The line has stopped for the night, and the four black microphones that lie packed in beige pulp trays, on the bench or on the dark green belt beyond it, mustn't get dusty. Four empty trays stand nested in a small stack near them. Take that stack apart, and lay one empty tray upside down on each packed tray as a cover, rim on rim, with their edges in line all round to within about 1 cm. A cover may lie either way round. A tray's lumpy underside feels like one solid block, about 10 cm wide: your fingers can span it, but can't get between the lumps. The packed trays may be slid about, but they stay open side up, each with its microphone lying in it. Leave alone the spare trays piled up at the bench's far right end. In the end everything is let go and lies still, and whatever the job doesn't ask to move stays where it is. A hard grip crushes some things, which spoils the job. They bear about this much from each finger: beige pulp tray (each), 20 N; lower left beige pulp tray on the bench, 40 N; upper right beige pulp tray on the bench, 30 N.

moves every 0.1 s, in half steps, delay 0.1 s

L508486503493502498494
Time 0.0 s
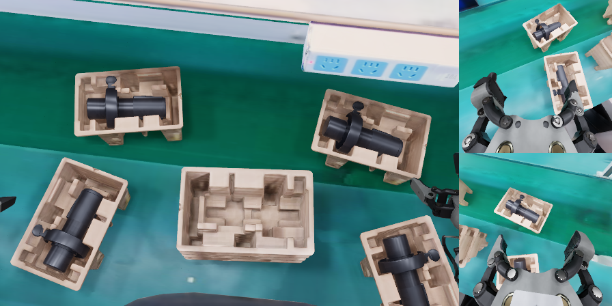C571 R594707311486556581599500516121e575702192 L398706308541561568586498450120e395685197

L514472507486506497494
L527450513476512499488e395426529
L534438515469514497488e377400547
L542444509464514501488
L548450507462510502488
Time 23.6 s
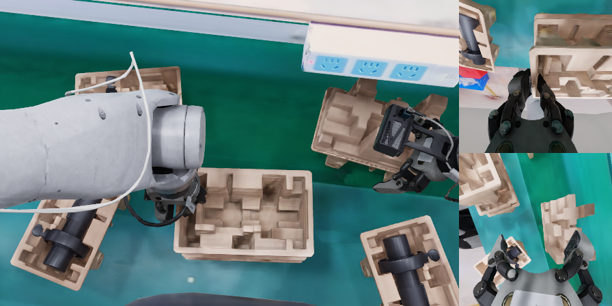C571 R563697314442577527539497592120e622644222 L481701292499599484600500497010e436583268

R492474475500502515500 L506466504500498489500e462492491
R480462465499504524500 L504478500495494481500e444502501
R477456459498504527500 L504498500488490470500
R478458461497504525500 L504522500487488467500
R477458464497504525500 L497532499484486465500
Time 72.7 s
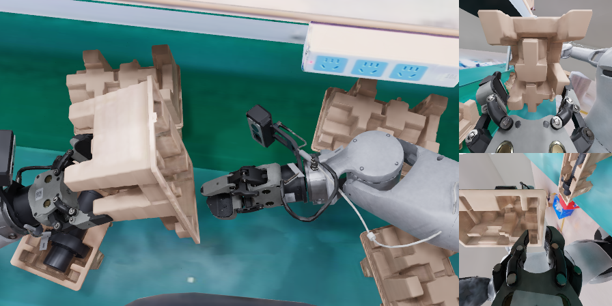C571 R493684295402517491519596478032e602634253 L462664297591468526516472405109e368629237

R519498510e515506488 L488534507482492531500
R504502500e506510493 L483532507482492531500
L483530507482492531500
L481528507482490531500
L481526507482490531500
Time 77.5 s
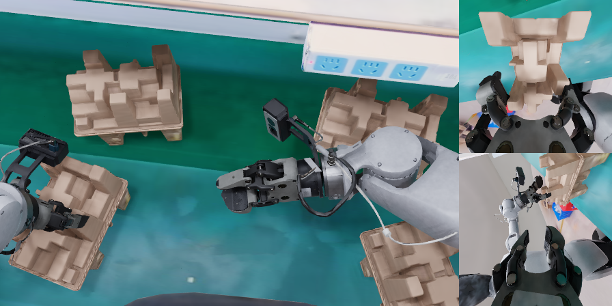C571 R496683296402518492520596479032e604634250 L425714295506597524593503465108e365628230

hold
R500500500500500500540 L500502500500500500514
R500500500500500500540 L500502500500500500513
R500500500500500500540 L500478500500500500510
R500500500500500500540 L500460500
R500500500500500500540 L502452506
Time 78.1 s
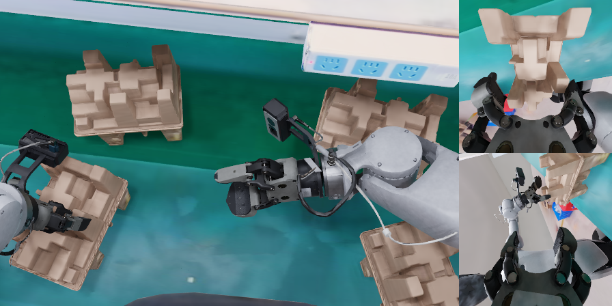C571 R496683296402518492520596479089e604634250 L425711295506597523593503464120e365628229

R500500500500500500532 L502460506
R500500500500500500517 L501472504
R500500500500500500506 L500478500
L498480494498500501500
L497482497496498501500
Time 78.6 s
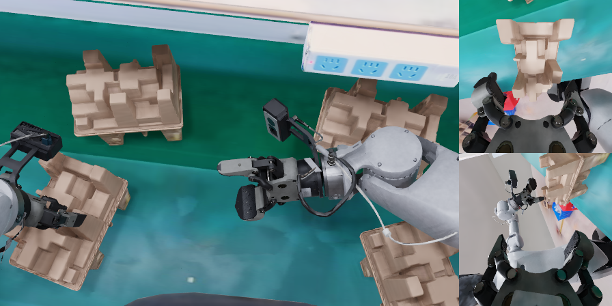C571 R496683296402518492520596479120e604634250 L425705294506597523593503464120e365627227

L498488501
L498488501
L499486498498500501500
L497484497
L497486499498500501500
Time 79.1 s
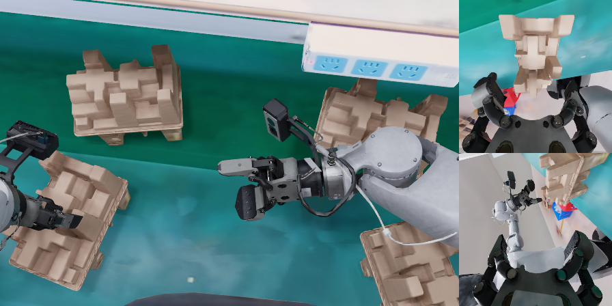C571 R496683296402518492520596479120e604634250 L424702293504598520594503465120e365627227

L497490499
L501492502
L501496502
L501496502
hold
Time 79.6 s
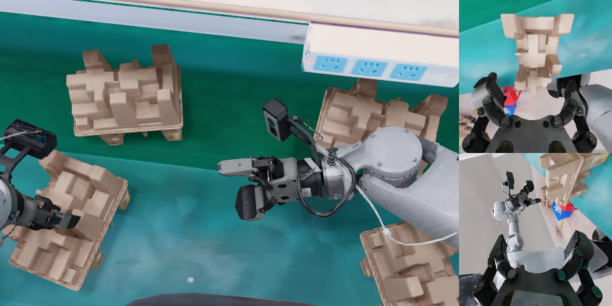C571 R496683296402518492520596479120e604634250 L424701293504598520594503465120e365627227

hold
hold
hold
hold
hold
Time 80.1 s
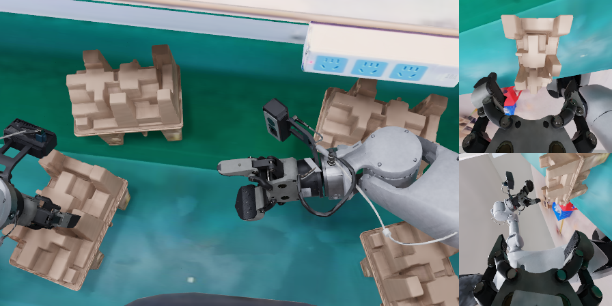C571 R496683296402518492520596479120e604634250 L424701294504598520594503465120e365627227

hold
hold
hold
hold
hold
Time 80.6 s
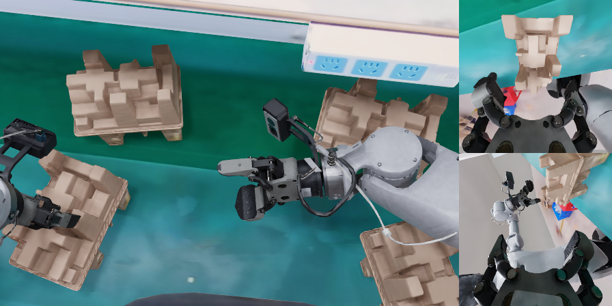C571 R496683296402518492520596479120e604634250 L424701294504598520594503465120e365627227

done
